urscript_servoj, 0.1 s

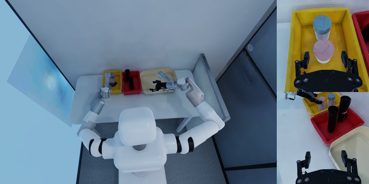R joints 55 59 -51 -97 51 34 42, 495 -119 231, 35 77 -54, 91 -42 0, 70. L joints -37 32 36 -86 -61 41 30, 631 255 99, 81 -2 -58, -3 -100 0, 69. Camera -145 1 1220, 51 0 -86, -2 -100 -2
servoj([0.9656, 1.0234, -0.8963, -1.6967, 0.8900, 0.5985, 0.7287]) # right
rq_move(1) # right
servoj([-0.6396, 0.5548, 0.6241, -1.4990, -1.0625, 0.7149, 0.5287]) # left
rq_move(3) # left

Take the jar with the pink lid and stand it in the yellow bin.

rq_move(0) # right
servoj([-0.6269, 0.5854, 0.5434, -1.6463, -1.1520, 0.8280, 0.6317]) # left
rq_move(0) # left
